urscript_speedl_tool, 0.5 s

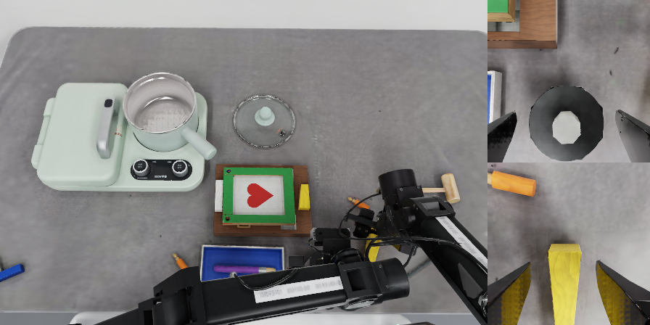R 307 814 224, 6 99 15, 94 0 -34, 52. L 178 795 156, 1 91 41, 100 0 0, 80. Camera 849, 2 90 44, 100 -3 0

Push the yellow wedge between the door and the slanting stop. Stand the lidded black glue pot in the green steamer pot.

speedl(in_tool([0.001, 0.001, 0.002, 0.00, 0.00, 0.00]), a=5) # right
rq_move(101) # right
speedl(in_tool([0.001, 0.002, 0.000, 0.00, 0.00, 0.00]), a=5) # left
rq_move(22) # left
